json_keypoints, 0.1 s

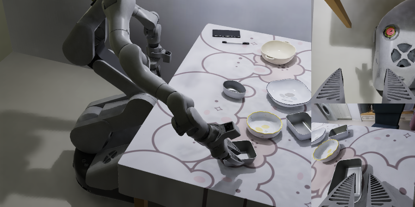R 588 -534 63, 51 42 -75, 39 -89 -23, 35. L 22 343 -298, 5 0 -100, 0 -100 0, 119. Base. Camera 651 -1870 1330, -22 76 -61, 96 27 0
{"right": {"points": [526.8, -584.5, 152.6, 577.8, -510.0, 68.9, 599.1, -558.6, 56.4]}, "left": {"points": [15.6, 342.5, -178.5, 21.5, 273.3, -298.7, 21.8, 412.6, -298.1]}, "base": [0.0, 0.0, 0.000]}

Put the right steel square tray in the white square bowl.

{"right": {"points": [533.3, -574.0, 133.6, 583.0, -498.3, 50.1, 605.0, -547.5, 37.1]}, "left": {"points": [15.4, 342.8, -178.5, 21.3, 273.6, -298.7, 21.6, 412.9, -298.1]}}
